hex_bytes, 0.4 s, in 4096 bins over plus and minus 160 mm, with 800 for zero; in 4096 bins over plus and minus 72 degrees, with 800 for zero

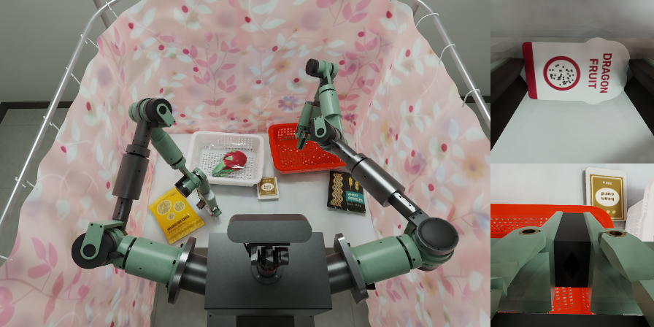R 209 1083 712, -26 88 -41, -96 -29 -1, 0. L -190 1296 514, 0 100 0, -64 0 77, 63. Camera 1303, -2 87 50, 100 3 0

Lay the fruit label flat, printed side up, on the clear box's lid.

800800800800800800FFF7FC7F47BD74A7FA7FE35C
